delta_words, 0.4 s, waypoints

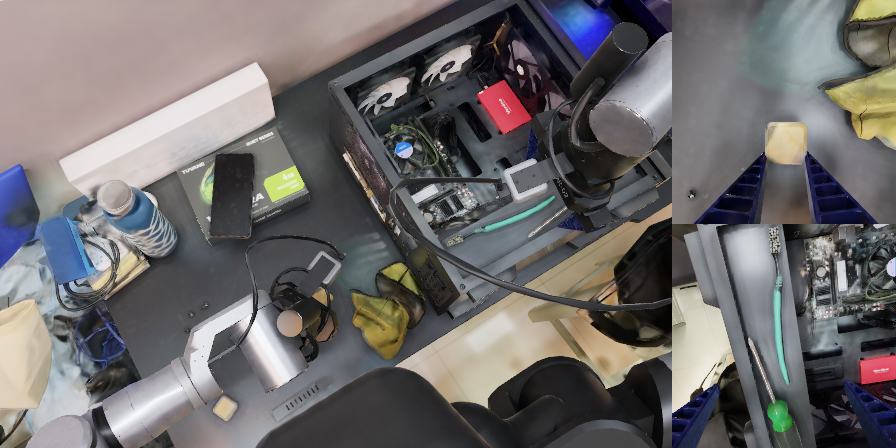R 299 794 299, -10 99 -3, -35 -1 94, 102. L -35 1045 180, 24 91 35, 82 0 -57, 32. Camera 1095, 0 95 30, 100 0 0

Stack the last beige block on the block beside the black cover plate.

R open 1 L left 98 up 3 near 110 tipaway 0 close 32
